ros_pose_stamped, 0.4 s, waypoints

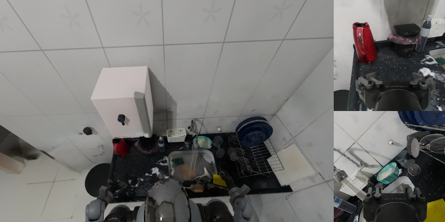R 315 -396 186, 90 10 -41, -21 -75 -63, 54. L 298 331 171, 78 -25 -57, -28 -96 4, 102. Camera -60 -9 1326, 64 -1 -77, -4 -100 -2
right_pose: {position: {x: 0.3151, y: -0.3965, z: 0.1855}, orientation: {x: -0.796, y: 0.271, z: -0.490, w: 0.229}}
right_gripper: {position: 0.0536}
left_pose: {position: {x: 0.2983, y: 0.3312, z: 0.1712}, orientation: {x: 0.879, y: -0.114, z: 0.455, w: 0.081}}
left_gripper: {position: 0.1018}

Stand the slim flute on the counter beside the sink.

right_pose: {position: {x: 0.3214, y: -0.4444, z: 0.1859}, orientation: {x: -0.665, y: 0.501, z: -0.464, w: 0.304}}
right_gripper: {position: 0.0321}
